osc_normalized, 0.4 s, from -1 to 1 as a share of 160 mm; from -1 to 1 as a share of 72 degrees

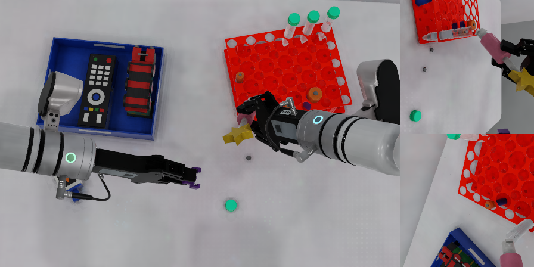R 408 -44 177, 37 53 -76, -72 -36 -60, 24. L 310 54 207, -8 -89 -46, 1 -46 89, 19. Camera 172 31 932, 27 0 -96, 0 -100 0

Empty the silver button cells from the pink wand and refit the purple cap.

[-0.123, -0.092, 0.132, -0.077, -0.361, 0.281, 1.00, -0.025, -0.003, -0.011, -0.023, -0.040, 0.009, 0.79]
